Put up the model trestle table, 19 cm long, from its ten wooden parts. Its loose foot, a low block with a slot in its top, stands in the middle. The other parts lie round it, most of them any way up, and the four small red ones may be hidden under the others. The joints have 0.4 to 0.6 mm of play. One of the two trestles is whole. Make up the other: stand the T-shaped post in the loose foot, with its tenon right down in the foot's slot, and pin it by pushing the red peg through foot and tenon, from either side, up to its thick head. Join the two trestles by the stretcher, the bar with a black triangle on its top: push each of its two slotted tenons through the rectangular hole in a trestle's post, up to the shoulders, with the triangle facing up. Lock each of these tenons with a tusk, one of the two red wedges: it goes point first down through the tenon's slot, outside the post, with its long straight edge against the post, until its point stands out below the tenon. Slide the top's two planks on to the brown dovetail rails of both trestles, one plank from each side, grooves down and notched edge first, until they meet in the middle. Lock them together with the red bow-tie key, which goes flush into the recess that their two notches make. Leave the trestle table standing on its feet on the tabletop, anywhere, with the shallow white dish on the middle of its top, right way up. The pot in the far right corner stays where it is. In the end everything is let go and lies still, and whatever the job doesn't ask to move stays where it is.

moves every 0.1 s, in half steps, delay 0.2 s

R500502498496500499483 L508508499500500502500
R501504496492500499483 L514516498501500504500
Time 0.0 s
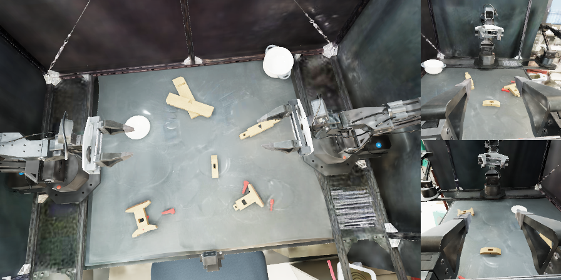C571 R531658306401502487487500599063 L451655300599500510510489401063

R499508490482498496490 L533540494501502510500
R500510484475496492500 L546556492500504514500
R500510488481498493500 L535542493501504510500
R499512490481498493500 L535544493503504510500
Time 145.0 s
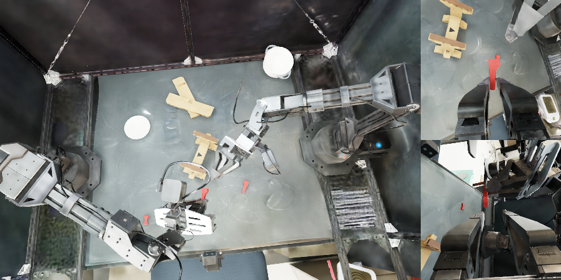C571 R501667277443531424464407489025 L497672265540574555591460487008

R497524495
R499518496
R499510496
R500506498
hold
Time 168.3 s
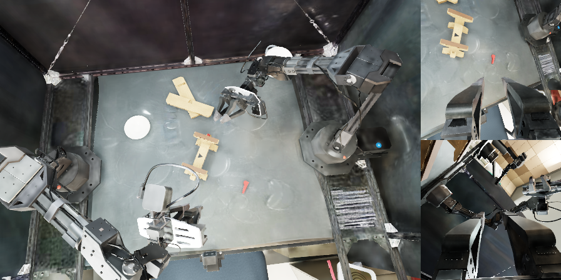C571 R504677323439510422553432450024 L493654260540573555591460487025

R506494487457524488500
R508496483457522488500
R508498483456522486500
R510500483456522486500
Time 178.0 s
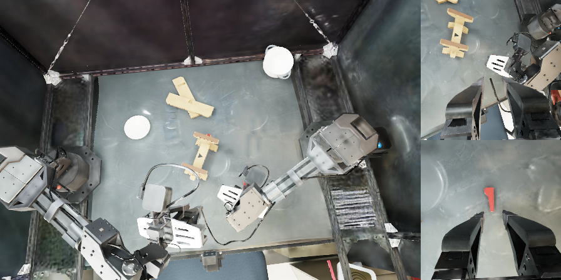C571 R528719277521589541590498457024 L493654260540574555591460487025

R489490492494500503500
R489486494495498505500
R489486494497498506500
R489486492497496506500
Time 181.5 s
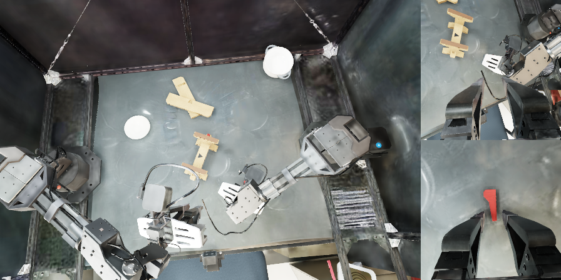C571 R528731279521590538589498455024 L493654260540573555591460487025

hold
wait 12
R502502500500500500476
R502502500500500500476
R502502498500500500489
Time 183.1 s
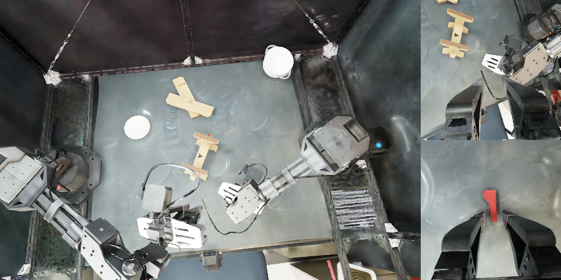C571 R528731279521590538589498455018 L493654260540573555591460487025

R500500498498500500494
R502500498498500500494
R501500496498500500494
R500494498 L499498504502502502500
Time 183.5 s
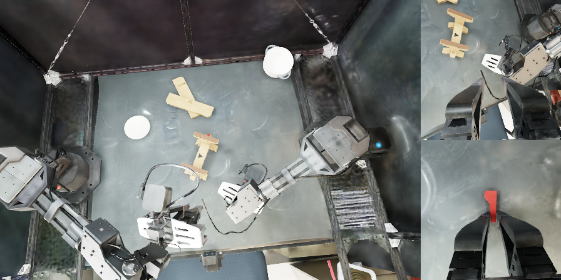C571 R528731279521590538589498455007 L493654260540573555591460487025

R501486496 L499494504501506504500
R498470498500498502494 L497490508507516509500
R494454497501496504494 L495482509508524513500
R484438496502488512494 L492474513510530516500
R477430493503480519494 L490472515512532518500
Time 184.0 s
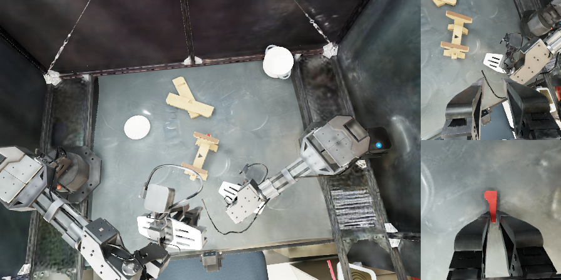C571 R529730280523589539589497454007 L493654260540574554591465480025

R469428492507472525494 L492472517514534518500
R467432493510466530494 L491474519514534518500
R466434495512464530494 L493474519514534518500
R466436495512464530494 L491476519514534518500
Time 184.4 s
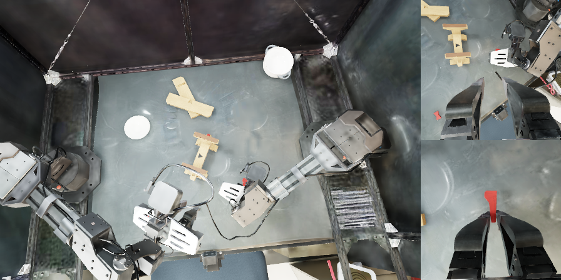C571 R526721280510589544593507464007 L491650260543575551588479457025

R466436495514464530494 L491478519514534518500
R466438497514464530494 L491480519516536518500
R466438495514464530494 L492480517516536518500
R464438495516464528494 L494482517516534518500
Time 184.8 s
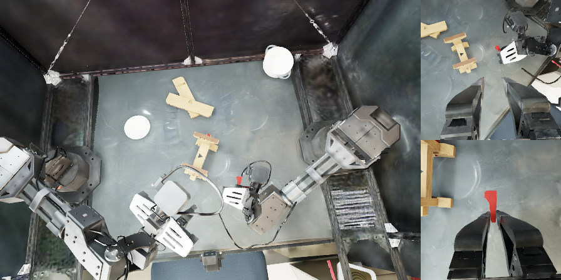C571 R521713280487585552596524484007 L490647262545576548577495437025

R464436495516464528494 L493484519516532518500
R464438495518462529494 L493486519516534518500
R464438495518464529494 L492488517516534518500
R465438493518464527494 L492488517516534516500
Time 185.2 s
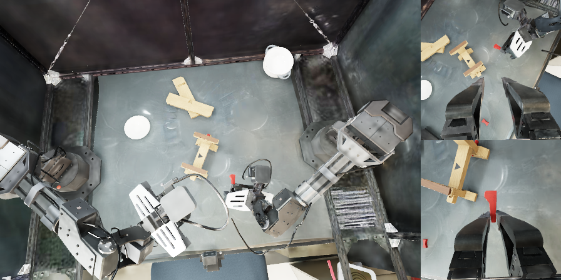C571 R516704280464575555592539507007 L489645263546577545560511421025

R465438493518464527495 L494490515516534516500
R462438495520464527494 L494490517516534516500
R463440493522464527495 L494490517516534516500
R463440491523464525494 L492492517516532516500
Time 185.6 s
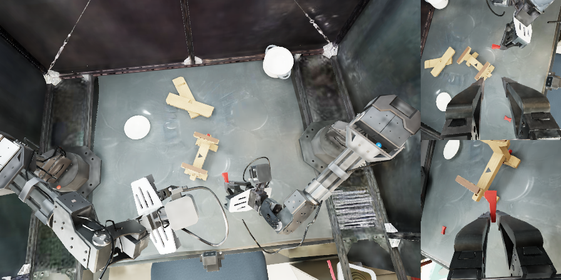C571 R510697280443562554582549530007 L488644264546578543537527411025

R465442491523464525494 L494494515516532516500
R463440493523466525494 L494496515518532519500
R463442491525466524495 L494498517518534519500
R463444493527466522495 L492500517516534518500
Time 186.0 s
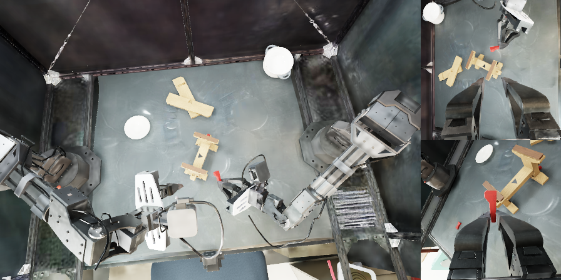C571 R504689280426546549567553552007 L486644266546578541512540409025

R462446497527468522495 L494500515516532516500
R462446499529470522495 L494500515516532516500
R460446498529470522495 L494500515516532516500
R460450498530470520495 L494502517516532518500
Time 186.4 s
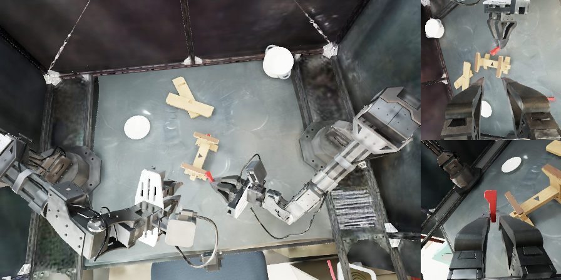C571 R498683278413529539549549572007 L485645267545580540486551415025

R458450498530470520495 L494504515516532518500
R460452498532472519495 L494508513516534518500
R460456496532472517495 L492506515516534518500
R458458496534472517495 L492508515516532518500
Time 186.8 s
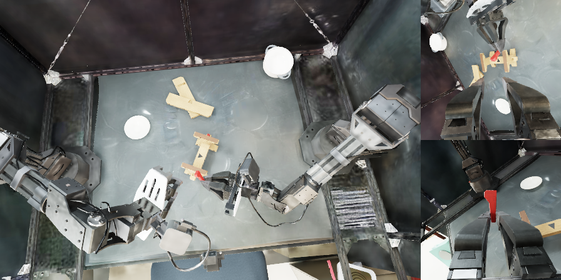C571 R492677278405514527531538587007 L483646269544581539461556427025

R462462497530474514495 L494510515516532518500
R468470498529478512495 L494510513516532518500
R476478497521484509495 L494512513516532518500
R484482496515490508495 L494514513516532518500
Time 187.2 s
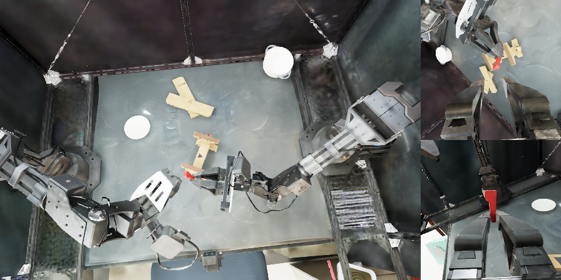C571 R485672278401502514514522596007 L482648270542582538439557445025

R490490497507494505495 L494516513515532520500
R495492495 L494516513513532520500
R496492497 L492514513512530518500
R498492500 L494514511512528516500
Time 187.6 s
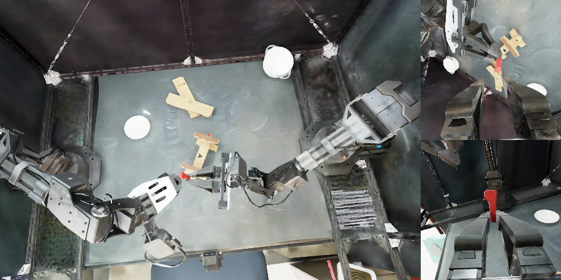C571 R483670278400498508508515599007 L480651272540583538421552468025

R498492500 L497512510508520513500
R498494500 L495514509508520513500
R498492500 L494516511508522513500
R498492502 L497508510505514509500
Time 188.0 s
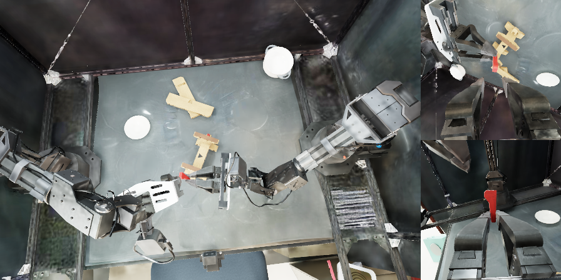C571 R483670278400498507507515599007 L479653273537584538412545486025

R498494500 L499506508501506506500
R498496500 L499506506501504504500
R498494500 L499504506
R498494500 L499504504
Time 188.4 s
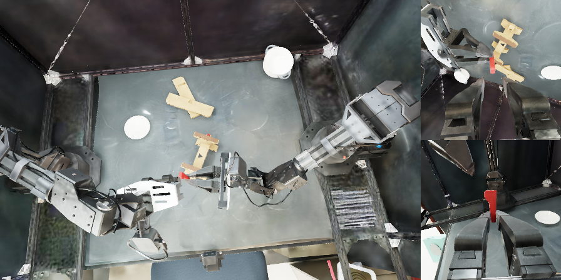C571 R482670278400498507507514599007 L478655274536585538409540497025

R500496500 L499502504
L499502504
R500496498 L499502506
R500496498 L499502504
hold
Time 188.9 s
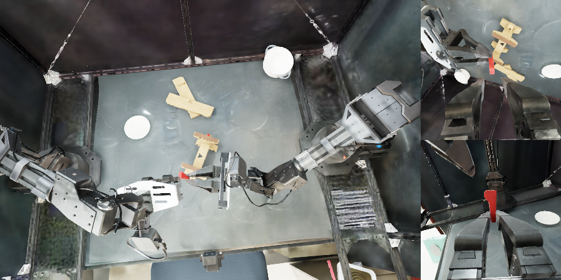C571 R482670278400497508507515599007 L478655274536585538408540498025

hold
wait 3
L503508505496502499500
L507514509492502499500
L511522512492502499500
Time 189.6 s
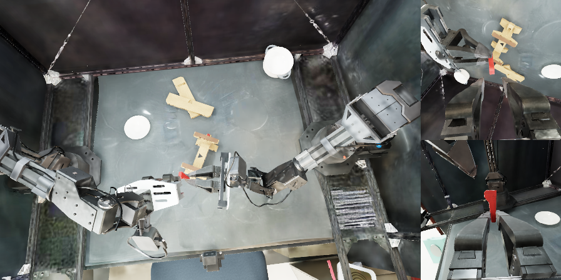C571 R482670278400497508507515599007 L478656275536585538408540498025

L511522510492502499500
L509522507494502499500
L509518507
L507516505496502501500
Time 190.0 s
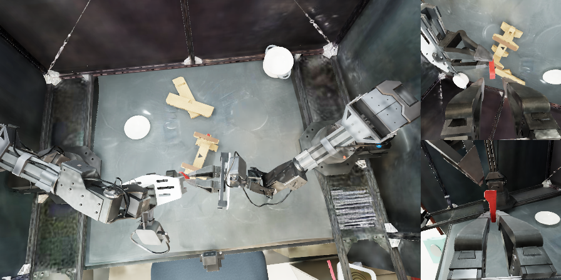C571 R482670278400497508507515599007 L480659277537587533409540496025

L504512503
L506514503
L506514503
L506514503
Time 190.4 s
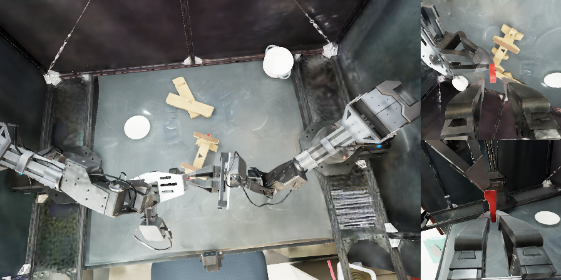C571 R482670278400497508507515599007 L481661278537588531409540496025

L504510501
L502506500
L502506498
L502508498
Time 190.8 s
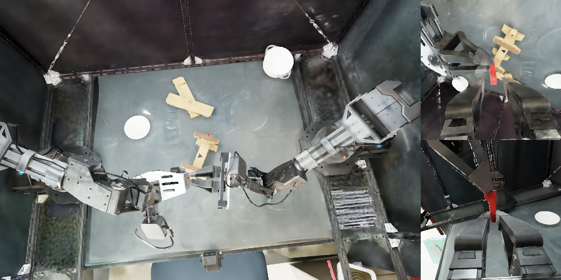C571 R482670278400497508507515599007 L481662278537588531409540496025

L502508498
L502504498
L502506498
L502504498
L502504498
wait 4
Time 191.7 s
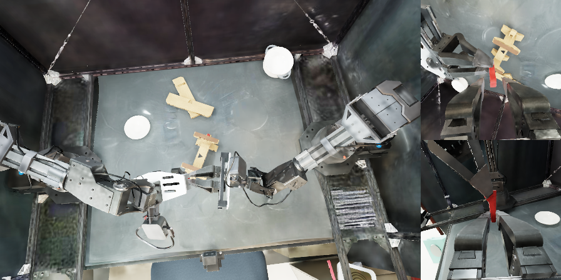C571 R482670278400497508507515599007 L481663278537588531408540496025

L500498502500500498475
L500498500500502498475
L500498500500500500488
L498496500500500498493
L500498502500500498493
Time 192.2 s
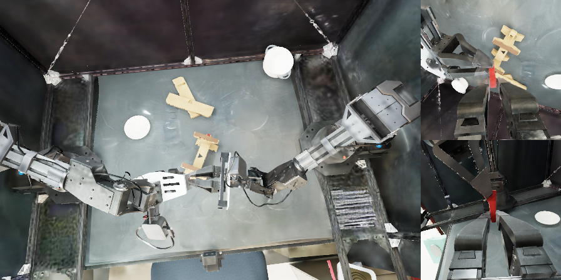C571 R482670278400497508507515599007 L481663278537588531408540496008

L500498502500500500493
R500498500500500500521
R500498500500500500521
R500498500500500500515
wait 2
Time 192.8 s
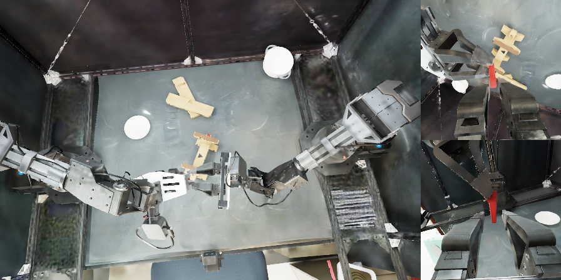C571 R482669278400497508507515599025 L481663278537588531408540496008

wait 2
R505502497
R511502495
R525500493
R537502495
R543490494 L495498495
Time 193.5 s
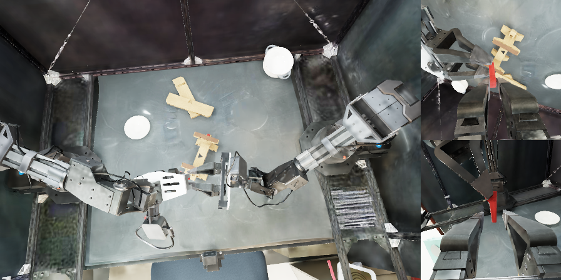C571 R483669278400497508508515599026 L481663278537588531408540496008

R545478496 L487492494501502496493
R537466497 L467482493503508490493
R526464500 L448478493504514484493
R514472500 L433488489507522481493
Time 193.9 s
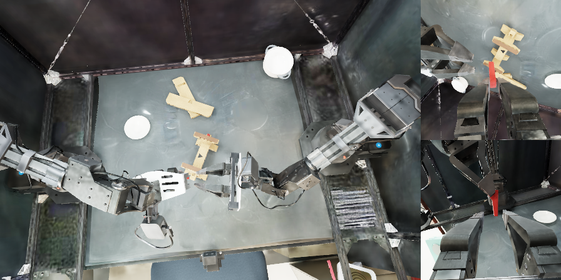C571 R490665277400497508507515599026 L480662279538587531409541497008

R506478499 L425502490509526477493
R503490496 L440536496514526484493
R501494496 L460566500517524490493
R499500494 L491584505518518500493
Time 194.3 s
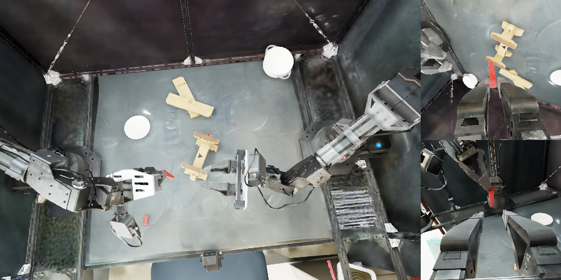C571 R492660277400497508508515599026 L469660279552581529415551509008

R499500494 L510590503517512508493
R499500494 L518588502517508510493
R499504496 L524592503516506512493
L529592508514504514493
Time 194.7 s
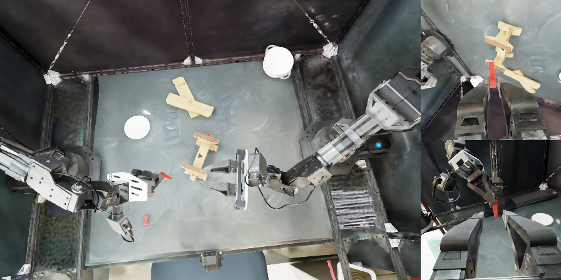C571 R492660277400497508508515599026 L467671279556577531417551523008

L531594512514502516493
L532590515512500516493
R500504500 L533590513512500518493
R500504500 L533582511510498516493
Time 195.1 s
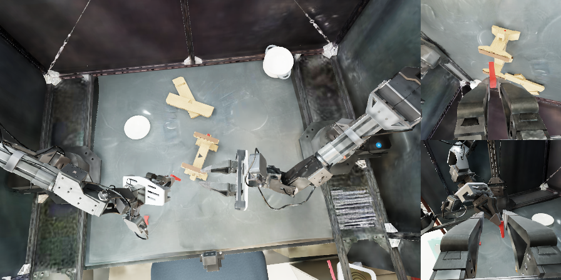C571 R492659277400497508507515599026 L473685280551578535415543529008

L523552507505498509493
R500504500 L521540507503500505493
L521538511503500505493
L520538513503500505493
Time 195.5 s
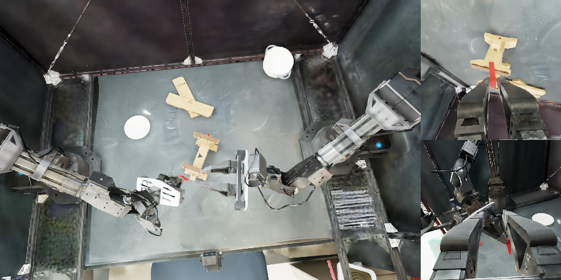C571 R492659277400497508507515599026 L477696282545580539411535531008

L516536512503498505493
L511526508
L507520509
L507516509
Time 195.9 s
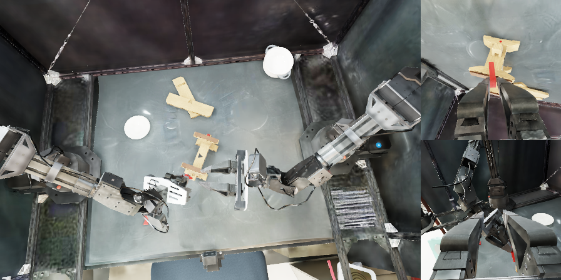C571 R492660277400497508507515599026 L480701284543580541411532532008

L508516513
L506518513
L505516511
L503514510
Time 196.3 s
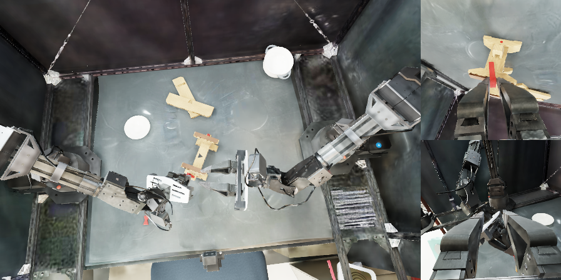C571 R492660277400497508507515599026 L482703286543580541411532532008

L503514510
L499514506
L497512504
L496512501
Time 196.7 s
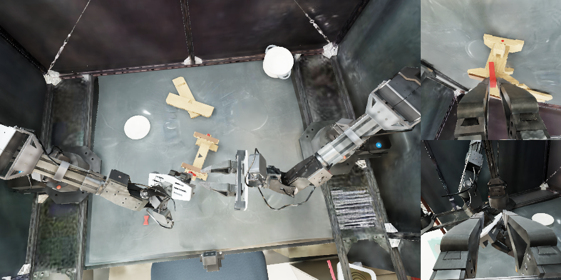C571 R492660277400497508507515599026 L483704287544580541411532531008

L496510501
L496510501
L496510501
L496510501
L496508501
L496504501
